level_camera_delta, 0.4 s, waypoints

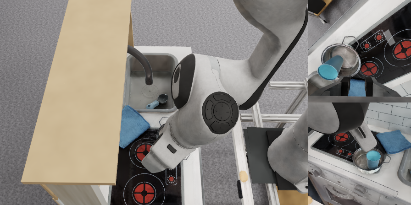R 32 690 338, -29 92 27, -63 3 -78, 22. Camera 783, 0 84 55, 100 0 0

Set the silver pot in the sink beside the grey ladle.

R502514494493495493501
